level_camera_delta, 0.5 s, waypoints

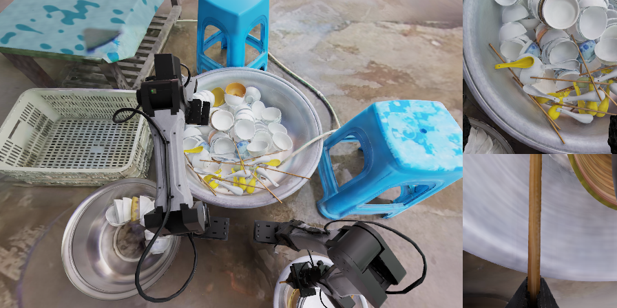R 231 934 -60, -42 90 -14, 12 -10 -99, 5. L -120 533 403, 5 88 48, 100 -2 -8, 94. Camera 1101, 1 89 45, 100 -2 0

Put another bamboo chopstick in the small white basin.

R501500501501500500512 L500500500
